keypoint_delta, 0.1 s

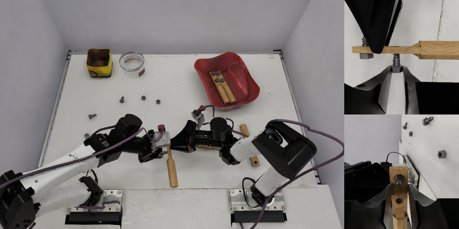R -2 844 342, -96 21 20, 22 98 1, 26. L -45 839 309, 79 60 11, 14 -1 -99, 20. Camera 978, 0 87 49, 100 0 0

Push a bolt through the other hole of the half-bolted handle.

R500500501506527501495476500 L503500501496502521501502480
